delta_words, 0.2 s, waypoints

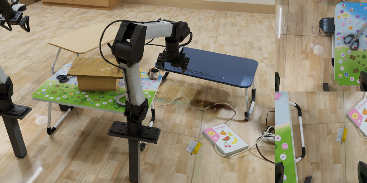R 163 577 1116, 12 93 33, 94 -1 -33, 93. L -594 441 1306, 11 89 44, 97 -1 -23, 98. Camera 1037, 0 53 85, 100 0 0

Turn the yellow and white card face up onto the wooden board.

R right 28 down 54 away 2 tipnear 1 ccw 1 close 1
